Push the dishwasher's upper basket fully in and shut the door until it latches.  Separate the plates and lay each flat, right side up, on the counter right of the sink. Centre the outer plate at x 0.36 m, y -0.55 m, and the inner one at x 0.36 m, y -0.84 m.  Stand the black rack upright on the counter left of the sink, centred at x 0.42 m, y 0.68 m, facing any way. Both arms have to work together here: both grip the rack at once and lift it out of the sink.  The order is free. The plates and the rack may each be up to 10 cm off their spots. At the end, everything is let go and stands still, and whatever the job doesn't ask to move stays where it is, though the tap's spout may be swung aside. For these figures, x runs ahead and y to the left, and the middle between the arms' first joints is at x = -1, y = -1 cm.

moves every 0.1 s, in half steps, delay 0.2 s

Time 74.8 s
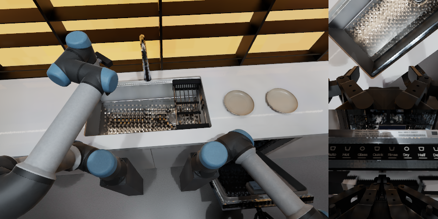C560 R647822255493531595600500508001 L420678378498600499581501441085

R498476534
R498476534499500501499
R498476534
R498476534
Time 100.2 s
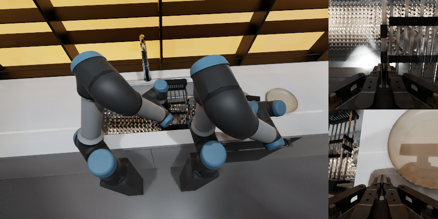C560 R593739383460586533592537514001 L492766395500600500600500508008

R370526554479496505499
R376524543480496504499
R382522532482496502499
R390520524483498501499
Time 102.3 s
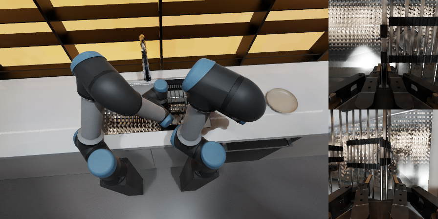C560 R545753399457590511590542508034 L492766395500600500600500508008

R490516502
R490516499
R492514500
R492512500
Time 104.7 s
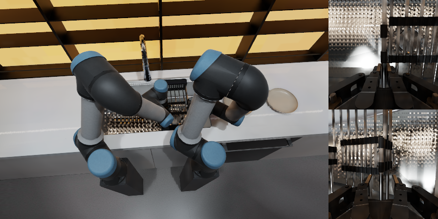C560 R541763400457590511590542508034 L492766395500600500600500508008

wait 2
R499502499500500500466
R500500500500500500466
R500500500500500500467
R500500500500500500482
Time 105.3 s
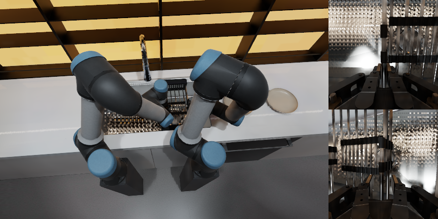C560 R541763400457590510590542508018 L492766395500600500600500508008

R499500501500500500490
R499500501500500500490
R500500500500500500490
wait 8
R500486500 L501486499
R500474500 L501474499
R500466500 L503466500
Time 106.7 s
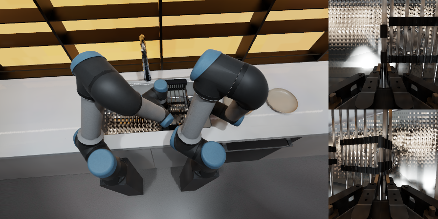C560 R540763400457590510590542507010 L492765395500600500600500508008

R501466501 L501466501
R501466501 L501466501
R501464501 L504464501
R503464503 L504464501
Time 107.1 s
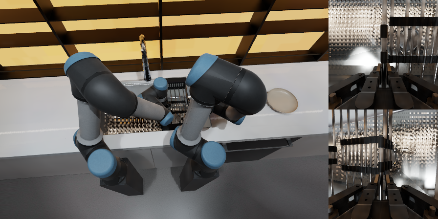C560 R540758399457590510590542507010 L492760395500600500600500508008

R503464503 L504464501
R501466501 L503464500
R501464501 L503464500
R503464500 L504462498
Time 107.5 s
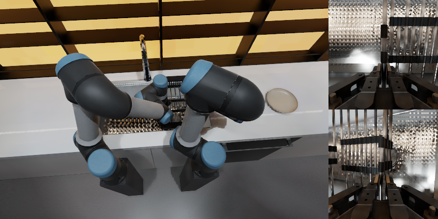C560 R540752399457590510590542507010 L492755395500600500600500508008

R504464501 L506462500
R503464500 L504464498
R503464500 L504464498
R503468500 L504468498
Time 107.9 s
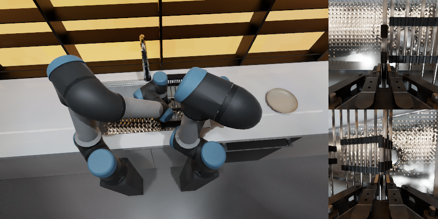C560 R540745398457590510590543507010 L492748394500600500600500508008

R504468498 L506468497
R504468496 L505468494
R504466493 L505466491
R503466491 L504466490
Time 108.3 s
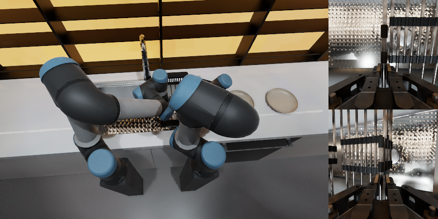C560 R540740397457590510590543507010 L492742393500600500600500508008

R503466491 L504466490
R504466493 L504464490
R504466493 L507464490
R504468493 L505470491
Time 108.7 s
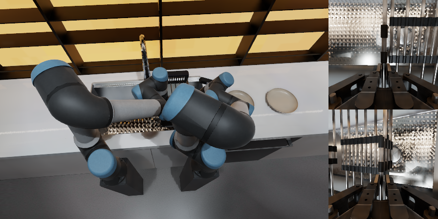C560 R540735395457590510590543507010 L492738391500600500600500508008

R504480496 L504482496
R503490500 L506492500
R503496503 L504496501
R503496503 L504496501
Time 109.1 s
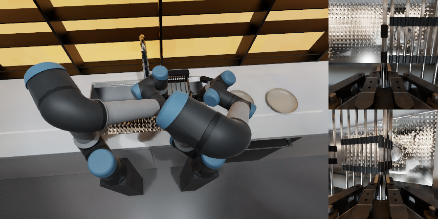C560 R540731394457590510590543507010 L492734390500600500600500508008

R503496503 L504496501
R503496503 L504496501
R501496501 L503498500
R501496501
R501496501 L503498500
R503498503 L504496501
R503498503 L503496500
L501498501
L501498501
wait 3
R494496492 L495498490
R488496481 L488496481
R484494474 L484496474
R482496472 L484496474
R482496472 L483496471
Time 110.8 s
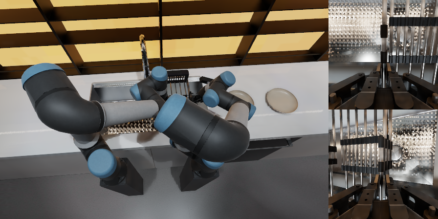C560 R539730392457590510590542507010 L491733387500600500600500508008

R482498472 L483496471
R482498472 L483496471
R482498472 L482498472
R487498479 L488498481
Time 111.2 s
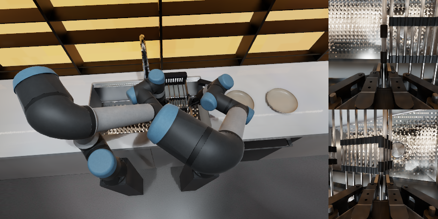C560 R536729387457590510590542508010 L488732382500600500600500509008

R483498486 L484498488
R477500489 L477500489
R468500487 L468500487
R468500487 L468500487
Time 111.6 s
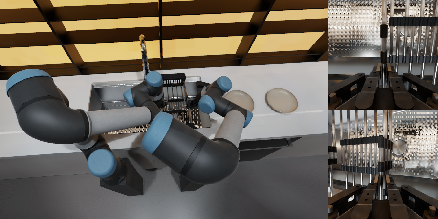C560 R533729384457590510590542508010 L485732380500600500600500509008

R467498488 L469498490
R467500488 L467498488
R467500488 L467500488
R471500490 L473500491
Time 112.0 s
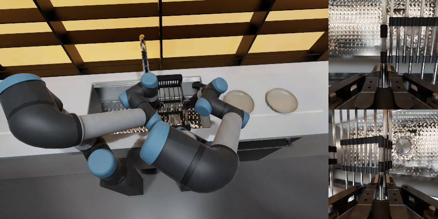C560 R527729382457590510590542507010 L479732377500600500600500508008

R470498494 L473500494
R469500495 L469500495
R465500497 L466500496
R465500497 L466500496
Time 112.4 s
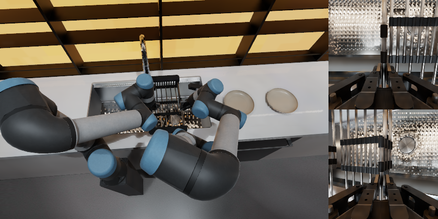C560 R522729380458590510591542507010 L474732376500600501600500509008

R465500497 L466500496
R465500497 L465502497
R465500497 L465502497
R465500497 L466502496
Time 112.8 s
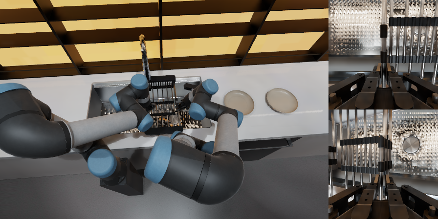C560 R516729380458590510591542507010 L468732376500600501600500509008

R473502497 L474500495
R473502497 L474500495
R470500497 L473500497
R465500497 L466502496
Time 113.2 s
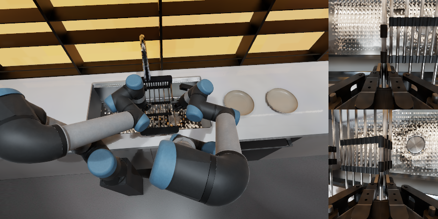C560 R512729380458590510591542507010 L463732375500600501600500509008

R465500497 L466502496
R465500497 L466500496
R465500497 L466500496
R465500497 L466500496
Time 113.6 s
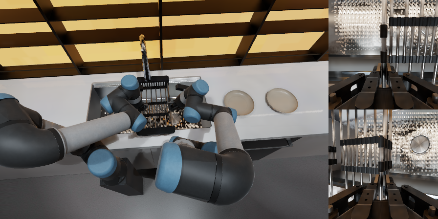C560 R505729379458590510591542507010 L457732375500600501600500509008

R465500497 L466502496
R474500498 L476502497
R474498498 L476500497
R473498500 L473500497
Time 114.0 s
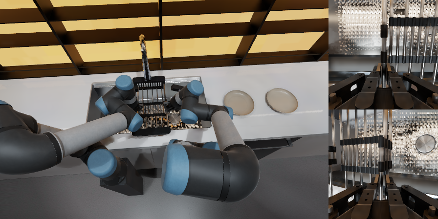C560 R500729378457590510590542507010 L451732374500600501600500509008

R465498500 L467500497
R465498500 L467500497
R465496500 L467500497
R465496500 L467500497
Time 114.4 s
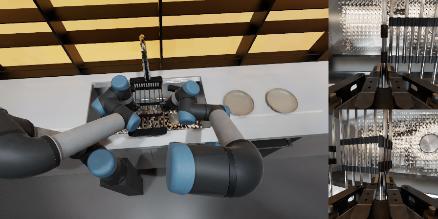C560 R494729378457590510590542507010 L446732374500600500600500509008

R465496500 L467500497
R465496500 L466500496
R475496501 L476500497
R475496501 L476500497
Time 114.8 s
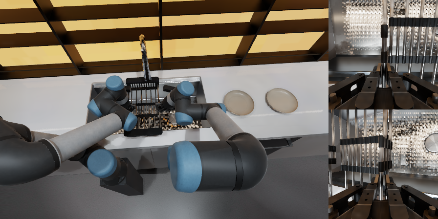C560 R488729377457590510590542507010 L440732373500600501600500508008

R472496501 L473500497
R463496501 L466502496
R465498503 L466502496
R466496501 L466502496
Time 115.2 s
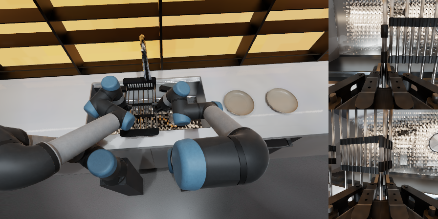C560 R484729377457590510590542507010 L435732373500600501600500508008

R465496500 L467500497
R465496500 L467500497
R463496501 L466500496
R473496502 L476500497
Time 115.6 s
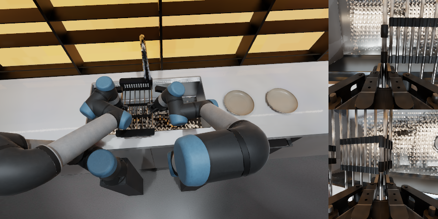C560 R479730376457590510590542507009 L430732373500600501600500508008

R473496502 L476502497
R470496502 L473502497
R465494503 L466502496
R465494503 L467502497
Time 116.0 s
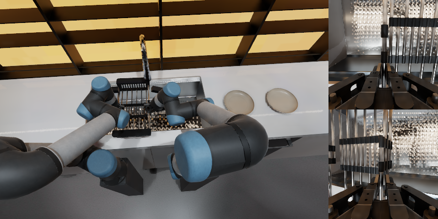C560 R474730376458590510591542507009 L425732372500600501600500508008

R465496503 L467502497
R463496504 L466502498
R463496504 L466500498
R463494504 L466500498
